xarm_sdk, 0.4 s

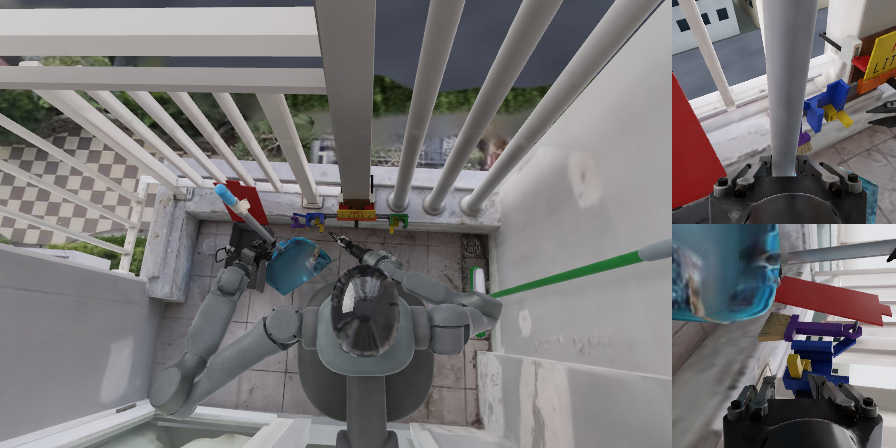R 367 141 290, 54 77 -33, 16 29 94, 35. L 318 355 405, 66 -24 -71, -42 -90 -8, 23. Camera -11 6 1834, 26 7 -96, 4 -100 -7
right.set_servo_cartesian([366.7, 141.4, 290.3, 109.0, 1.8, 145.5])
right.set_gripper_position(312)
left.set_servo_cartesian([318.3, 355.3, 405.0, -173.5, -44.0, -29.3])
left.set_gripper_position(203)

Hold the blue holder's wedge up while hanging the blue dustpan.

right.set_servo_cartesian([366.9, 141.4, 290.4, 109.0, 1.8, 145.5])
right.set_gripper_position(298)
left.set_servo_cartesian([328.9, 290.4, 391.1, -176.0, -44.7, -34.4])
left.set_gripper_position(0)
